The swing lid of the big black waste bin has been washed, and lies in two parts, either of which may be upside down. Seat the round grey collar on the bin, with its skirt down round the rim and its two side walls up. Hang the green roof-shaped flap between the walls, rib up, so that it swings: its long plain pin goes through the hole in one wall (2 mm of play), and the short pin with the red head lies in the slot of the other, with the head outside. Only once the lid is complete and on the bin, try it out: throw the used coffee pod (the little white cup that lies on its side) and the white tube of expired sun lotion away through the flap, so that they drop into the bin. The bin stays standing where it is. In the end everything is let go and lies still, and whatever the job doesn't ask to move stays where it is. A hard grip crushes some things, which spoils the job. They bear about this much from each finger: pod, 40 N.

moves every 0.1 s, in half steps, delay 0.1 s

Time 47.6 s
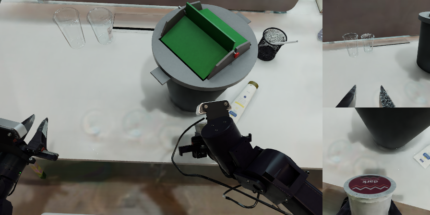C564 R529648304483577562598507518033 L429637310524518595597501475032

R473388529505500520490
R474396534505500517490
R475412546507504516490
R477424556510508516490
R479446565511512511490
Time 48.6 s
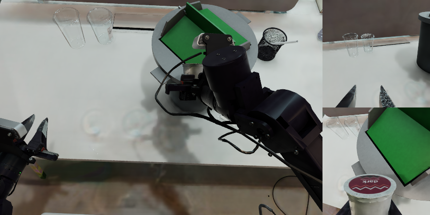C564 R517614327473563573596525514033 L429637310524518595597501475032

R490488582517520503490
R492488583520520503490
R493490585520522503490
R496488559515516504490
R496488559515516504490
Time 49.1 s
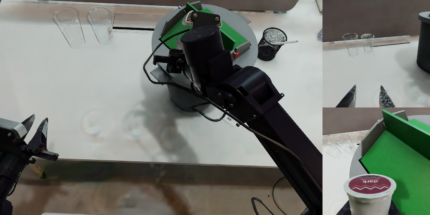C564 R514616345483556581597523505033 L429637310524518595597501475032

R496486571517518503490
R493492582518522502490
R500510569516520502490
R505516557514516503490
R505504534513510504490
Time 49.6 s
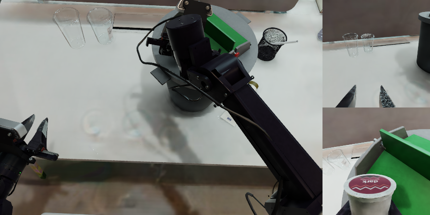C564 R512620360492549587597522496033 L429637310524518595597501475032

R510508521508506503490
R514514514507506502490
R513514510506504503490
R510494507507504504490
R508486509510502504490
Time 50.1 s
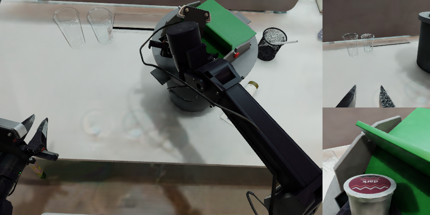C564 R514628364496548587597522493033 L429637310524518595597501475032

R511488509508502503490
R511492509507502504490
R511492509506502503490
R511490509506502503490
R511492509506502503490
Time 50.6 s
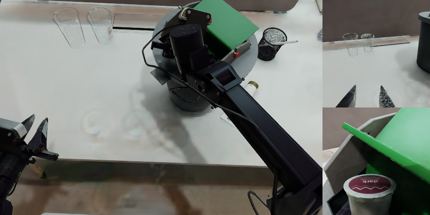C564 R515630366495547588597523493033 L429637310524518595597501475032

R513492507506502503490
R508488506506502503490
R506482503507502502490
R504480501507502502490
R504480501506502503490
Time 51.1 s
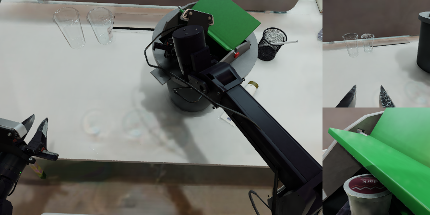C564 R516632366495547588597523493033 L429637310524518595597501475032

R506480503506502503490
R504480501506502503490
R504482501506502503490
R504488501
R503494503
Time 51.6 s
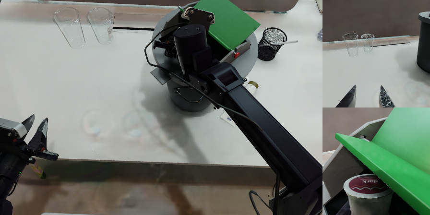C564 R516630366494546589597524494033 L429637310524518595597501475032

hold
hold
hold
R501502501500502500519
R500502500500502500519
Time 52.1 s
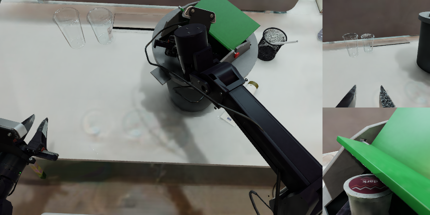C564 R517629367495545589597525494035 L429637310524518595597501475032

R500502500500500500514
hold
R490492493
R480482486
R482470481
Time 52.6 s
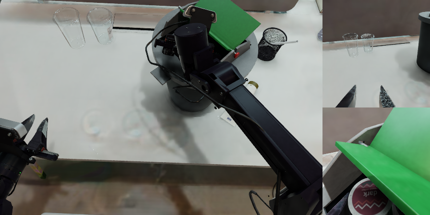C564 R517628367495544589597524493050 L429637310524518595597501475032

R479470476
R488468473
R492464469
R493458467
R495454466
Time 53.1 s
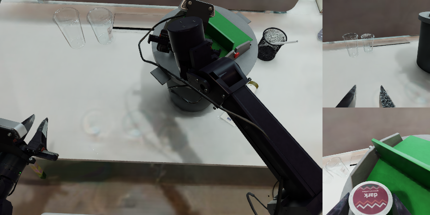C564 R513618361495544590597524493050 L429637310524518595597501475032

R499472476
R500492489
R501504496
hold
hold
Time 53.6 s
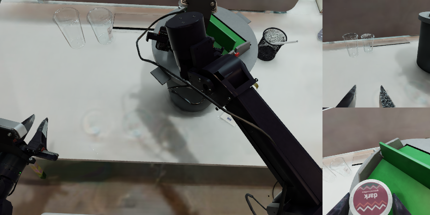C564 R513613358495544590597524493050 L429637310524518595597501475032

hold
hold
hold
hold
hold
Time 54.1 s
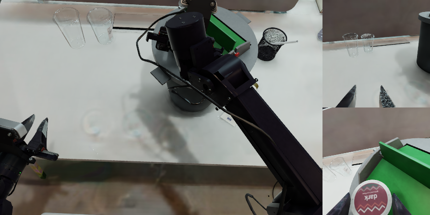C564 R513613358495544590597524493050 L429637310524518595597501475032

hold
hold
hold
hold
hold
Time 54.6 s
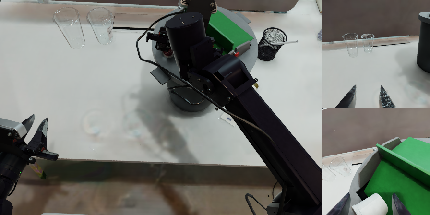C564 R513613358495544589597524493050 L429637310524518595597501475032

hold
hold
hold
R514486500499486493500
R530472502500470486500
R540464501502460482500
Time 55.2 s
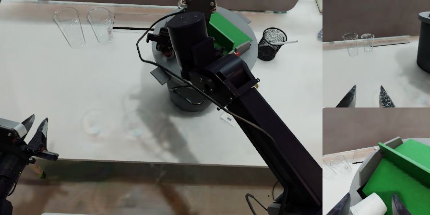C564 R514612357492545589597522498050 L429637310524518595597501475032

R540464501503458480500
R533480499502456479500
R530488499500454477500
R530488499502454479500
R533490499503454480500
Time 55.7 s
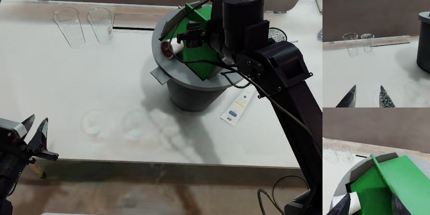C564 R525606358472547584596509527050 L429637310524518595597501475032

R524508499502460484500
R516524499500468486500
R503540497500480492500
R493542496500488497500
R492520500504494501500
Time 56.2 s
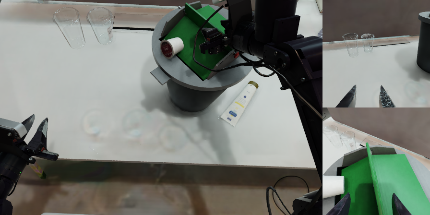C564 R532611357460551576588500547050 L429637310524518595597501475032

R485504496504496501500
R478498488504496501500
R479498490
R485498493
R486500494
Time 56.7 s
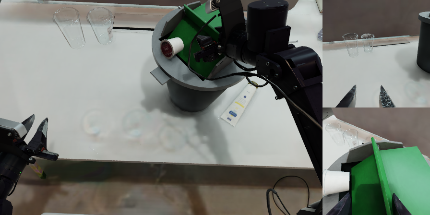C564 R529613356459551576588499548050 L429637310524518595597501475032

R486500491
R486500494
R486502494
R486504494
R485506493
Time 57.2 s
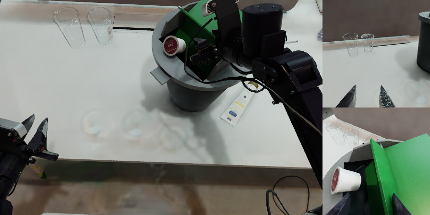C564 R527614354459550576588498548050 L429637310524518595597501475032

R487502496
R493500498
R494498500
R494498500
R494500500
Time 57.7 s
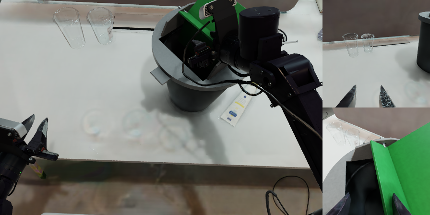C564 R526614353459550576588499548050 L429637310524518595597501475032

R494500500
R494498500
R494500500
R496500499
hold
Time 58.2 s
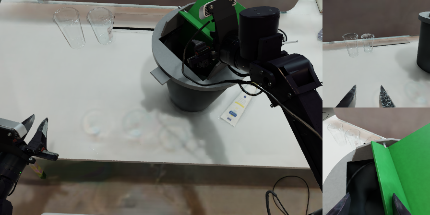C564 R526614353459550576588499548050 L429637310524518595597501475032

hold
hold
hold
R508488506
R517474512
R527460496
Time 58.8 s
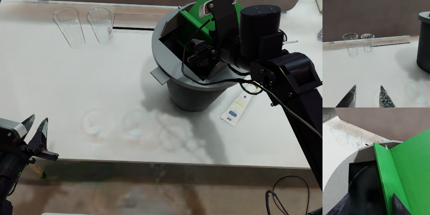C564 R526612353457549576587500550050 L429637310524518595597501475032

R533458476
R543462461496504499500
R553462454494506500500
R568482464489512503505
R578504474483516505505
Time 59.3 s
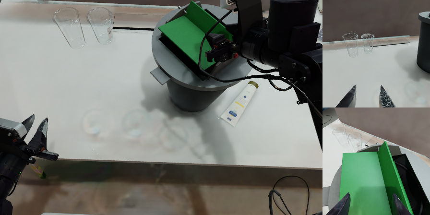C564 R534602347457550575588503548051 L429637310524518595597501475032

R571518481482516507500
R570522483480516508505
R574522484480516508505
R577524481480516508500
R551518487486512505500
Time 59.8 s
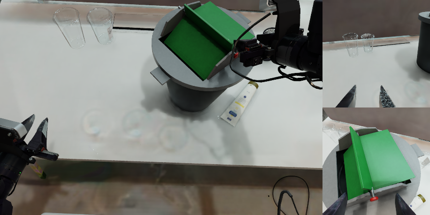C564 R551605343463557573592514536059 L429637310524518595597501475032

R548520487486510505505
R558526488483512508505
R572530486479518507500
R568538487479518507505
R567546488476518507505
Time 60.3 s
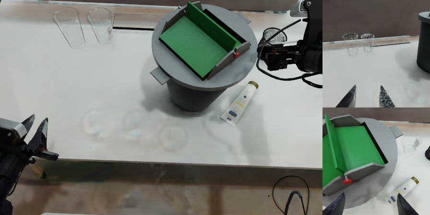C564 R565610341467564569594524523064 L429637310524518595597501475032

R558548491477516505500
R555554494476516504505
R552560497476516504500
R548560498476516504500
R545564501475516502500
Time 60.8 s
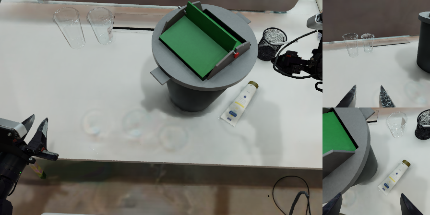C564 R577619340471572563595530508071 L429637310524518595597501475032

R542570501475516502500
R542574501475518500500
R541574502475518497508
R538574505475518497508
R538580508475518497505
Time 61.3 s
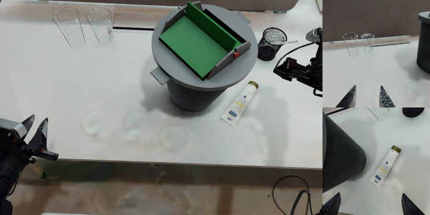C564 R586635341477583551594533490076 L429637310524518595597501475032

R528554503483512497500
R527552505483512497500
R528560506480514497500
R534576506475518497500
R524578510475520497506
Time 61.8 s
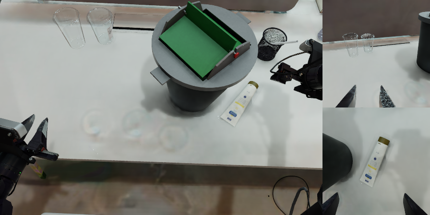C564 R591650343481590540592530476079 L429637310524518595597501475032

R514578514475522497506
R508570514477520497500
R493562518477518497500
R483558522477520497500
R476560518477520497500
